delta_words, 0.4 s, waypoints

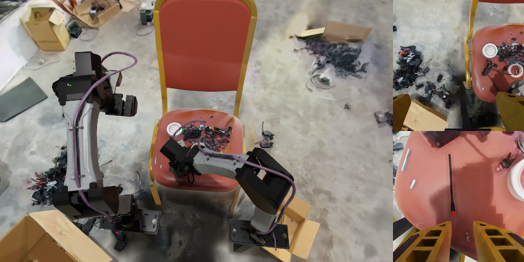R -41 886 376, -16 93 34, 91 0 42, 25. L -246 615 463, 2 88 48, 100 1 -7, 94. Camera 932, 2 85 52, 100 -2 0

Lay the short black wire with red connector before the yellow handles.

R left 17 down 15 away 4 tipnear 1 ccw 2 close 1
